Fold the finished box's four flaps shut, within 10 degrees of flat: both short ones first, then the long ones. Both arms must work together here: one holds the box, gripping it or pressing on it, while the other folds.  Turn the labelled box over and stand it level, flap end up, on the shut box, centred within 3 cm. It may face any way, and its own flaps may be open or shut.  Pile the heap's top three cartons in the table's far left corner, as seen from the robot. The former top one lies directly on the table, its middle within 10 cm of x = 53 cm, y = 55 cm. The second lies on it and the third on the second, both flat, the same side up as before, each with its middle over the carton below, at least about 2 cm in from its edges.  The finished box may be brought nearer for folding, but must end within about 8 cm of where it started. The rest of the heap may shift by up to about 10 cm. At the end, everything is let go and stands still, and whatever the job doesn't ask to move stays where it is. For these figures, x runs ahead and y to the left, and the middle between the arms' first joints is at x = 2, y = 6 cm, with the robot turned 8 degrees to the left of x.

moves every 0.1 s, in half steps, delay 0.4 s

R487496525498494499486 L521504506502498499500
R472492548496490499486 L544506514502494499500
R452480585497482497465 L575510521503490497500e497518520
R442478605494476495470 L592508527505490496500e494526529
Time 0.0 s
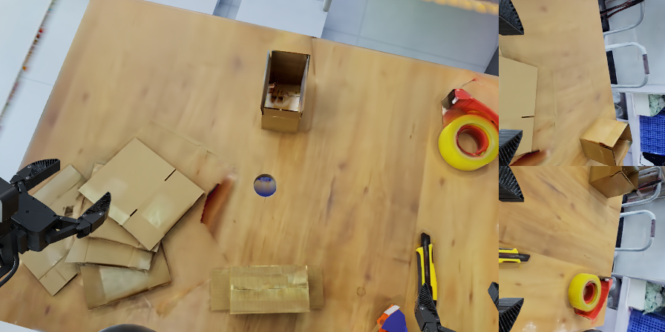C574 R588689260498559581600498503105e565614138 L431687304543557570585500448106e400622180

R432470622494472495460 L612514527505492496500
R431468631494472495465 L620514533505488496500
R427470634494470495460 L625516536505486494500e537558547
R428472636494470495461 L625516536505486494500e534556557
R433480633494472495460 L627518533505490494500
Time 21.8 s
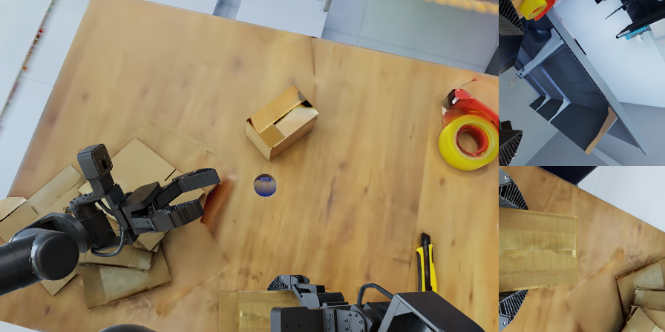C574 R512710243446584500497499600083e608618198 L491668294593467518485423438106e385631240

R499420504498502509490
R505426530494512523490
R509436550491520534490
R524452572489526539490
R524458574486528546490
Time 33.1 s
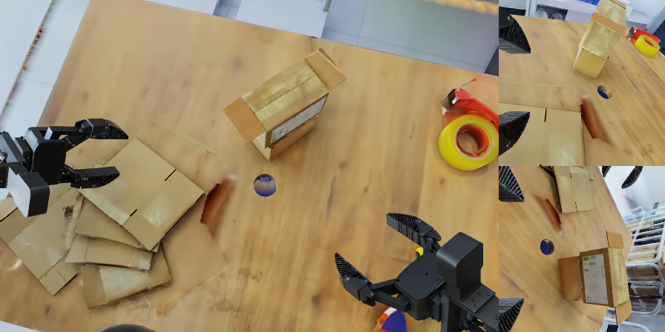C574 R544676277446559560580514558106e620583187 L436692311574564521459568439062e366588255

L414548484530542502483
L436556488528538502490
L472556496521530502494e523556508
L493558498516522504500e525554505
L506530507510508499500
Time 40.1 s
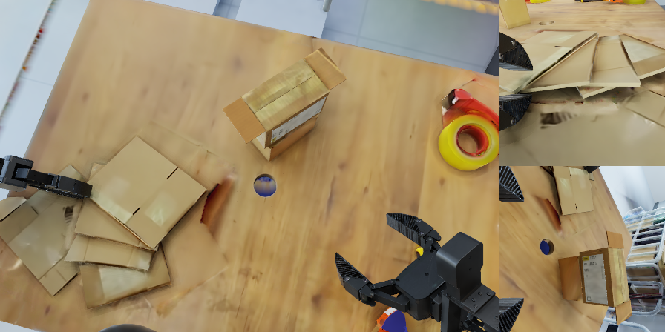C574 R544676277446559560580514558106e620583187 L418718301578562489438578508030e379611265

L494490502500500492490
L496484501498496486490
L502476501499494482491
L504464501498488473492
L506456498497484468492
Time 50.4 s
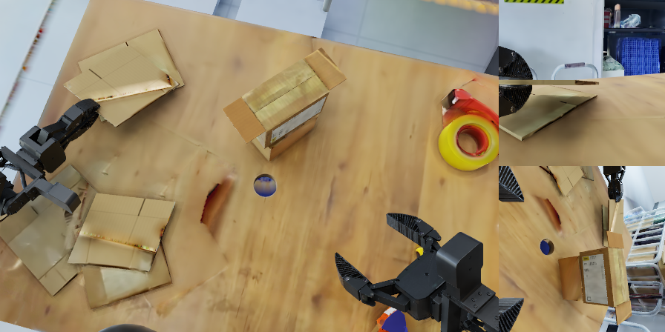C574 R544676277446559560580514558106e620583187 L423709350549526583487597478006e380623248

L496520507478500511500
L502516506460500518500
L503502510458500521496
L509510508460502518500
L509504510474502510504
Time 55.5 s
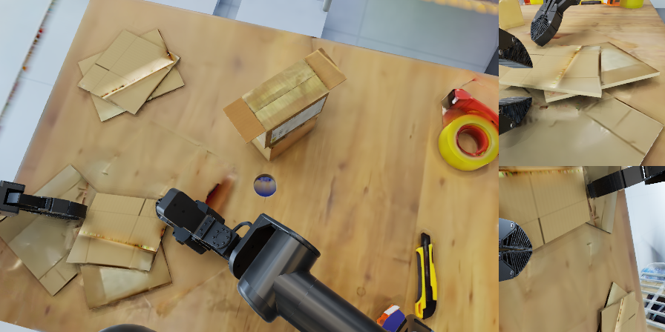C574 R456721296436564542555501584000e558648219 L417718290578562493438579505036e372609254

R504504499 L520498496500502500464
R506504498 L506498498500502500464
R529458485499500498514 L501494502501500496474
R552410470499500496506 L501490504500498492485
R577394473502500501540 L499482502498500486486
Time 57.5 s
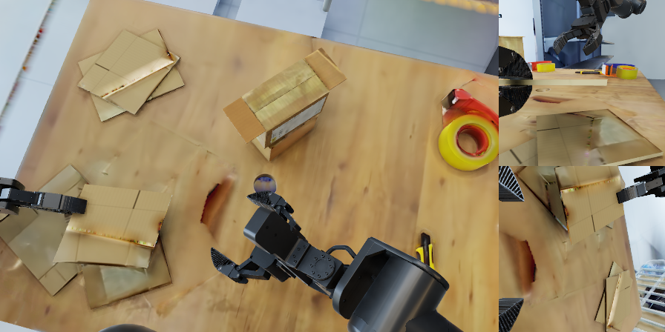C574 R491696283436565541555501583106e594634204 L425699290597524491476597501006e376614255

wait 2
L499500523500488500495
L497500545500476500495
L492502571501462502495
L491502588501454502495
L488502602500448500495
L488502608500444500495
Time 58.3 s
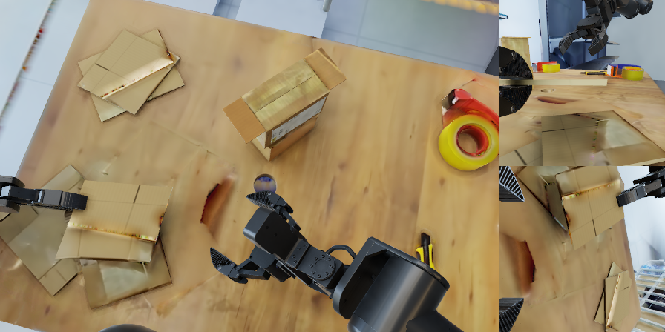C574 R491695283436565541555501583106e594634204 L425698294597524499476597499006e376614255

L488506608500442500495
L489506603502444499495
L494514598500448500495
L493518596500450500495
L494522592502452499495
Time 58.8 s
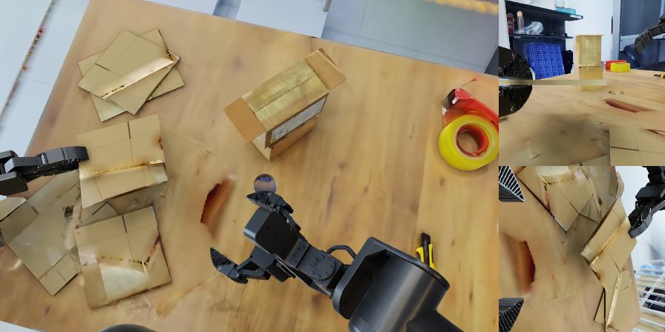C574 R491695283436565541555501583106e594634204 L422699322586525545478597488006e375616251

L495528589501452498495
L498530584499456498495
L497526582502458499495
L496518570502466499495e549550498
L498516557501472498495
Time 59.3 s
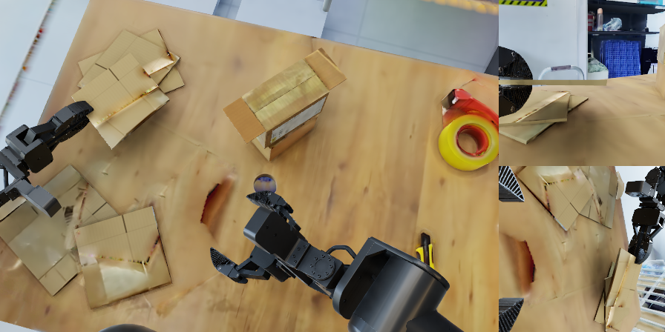C574 R491695283436565541555501583106e594634204 L420706349553525581486597479006e381625245

L492518536500482500509
L496522516498494501500
L495522504476500509514
L501516504457500517500
L502504508457502517500
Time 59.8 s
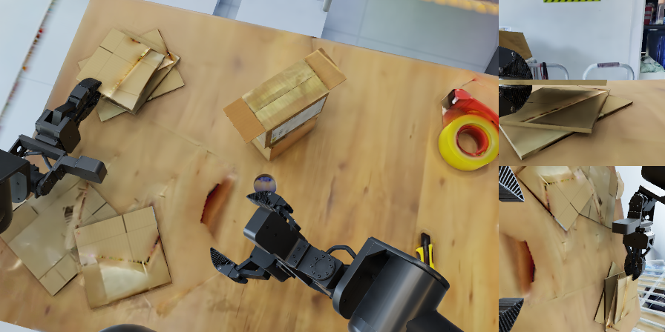C574 R491695283436565541555501583106e594634204 L420711362534525591492597477006e388633245

L506508507458502514496
L503506510474500510504
L506494513489500505500
L503502503
L501498504
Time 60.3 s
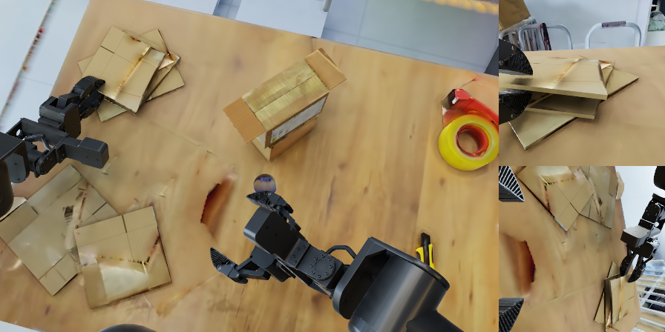C574 R491695283436565541555501583106e594634204 L419718362528558577481582445018e386631246

hold
hold
hold
L494492485
L487486470
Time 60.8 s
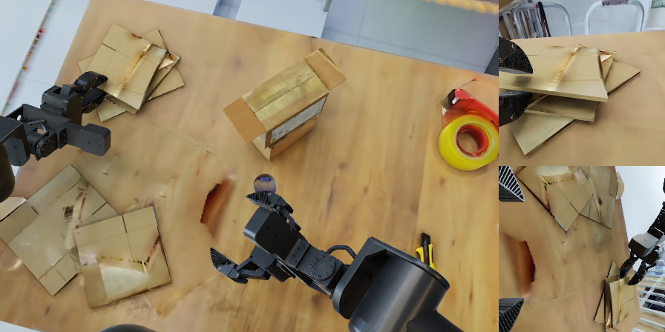C574 R491695283436565541555501583106e594634204 L420718364527562574479579442022e384628247

L482468453500500500506
L481452443500500500506
L479424437500502500535
L478406433500502500533
L477400438501502502540
L482406439501502502539
L487424448500502500540
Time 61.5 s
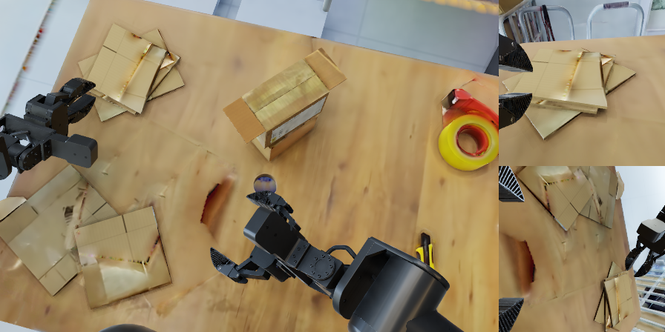C574 R491695283436565541555501583106e594634204 L415707353527562574480578441034e375618240

L487440458498502501533
L489468476498500501520
L496486495502500499509
hold
hold
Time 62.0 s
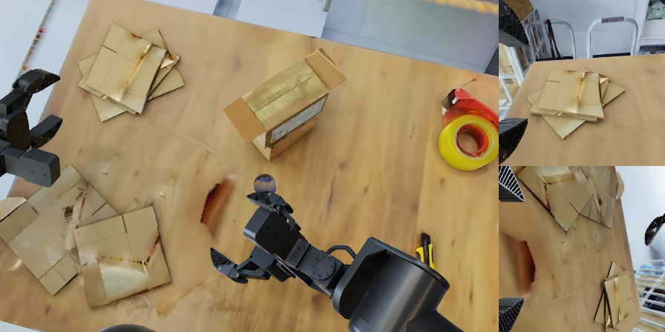C574 R491695283436565541555501583106e594634204 L410686340527562573479578442096e364598231

hold
hold
hold
hold
hold
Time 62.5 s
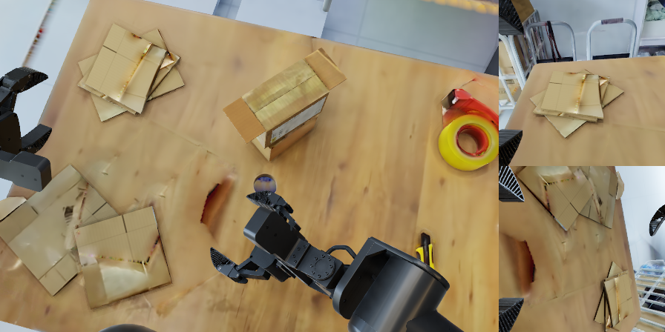C574 R491695283436565541555501583106e594634204 L410684340527562574479579442106e363597227

hold
hold
hold
hold
hold
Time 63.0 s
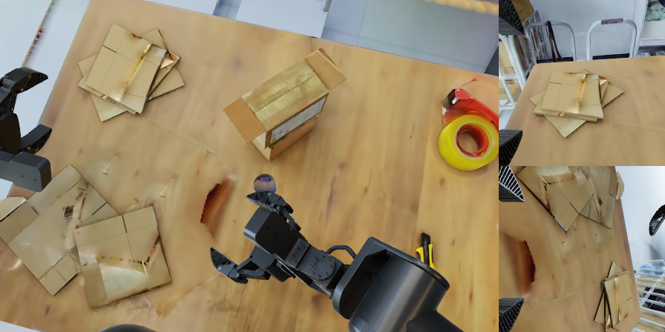C574 R491695283436565541555501583106e594634204 L410684339527561574479579442106e363597227

hold
hold
hold
hold
hold
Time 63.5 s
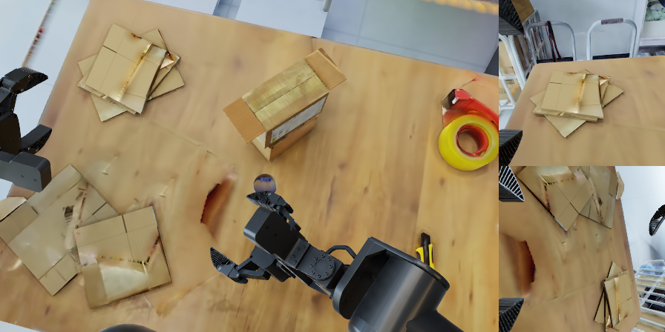C574 R491695284436565541555501583106e594634204 L410684339527561574479579442106e363597227

done
